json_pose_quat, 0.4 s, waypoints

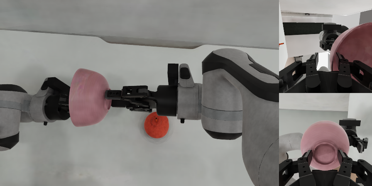R 368 76 276, 0 99 -13, 1 -13 -99, 54. L 370 128 194, -2 -93 36, 1 36 93, 38. Camera 146 -3 951, 34 3 -94, 8 -100 0
{"right": {"position": [0.368, 0.076, 0.276], "rotation": [0.661, -0.751, -0.004, -0.003], "gripper": 0.054}, "left": {"position": [0.370, 0.128, 0.194], "rotation": [0.825, 0.566, -0.004, -0.010], "gripper": 0.038}}

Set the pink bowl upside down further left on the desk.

{"right": {"position": [0.371, 0.035, 0.273], "rotation": [0.608, -0.794, 0.002, -0.001], "gripper": 0.017}, "left": {"position": [0.370, 0.184, 0.203], "rotation": [0.768, 0.641, -0.004, -0.002], "gripper": 0.039}}
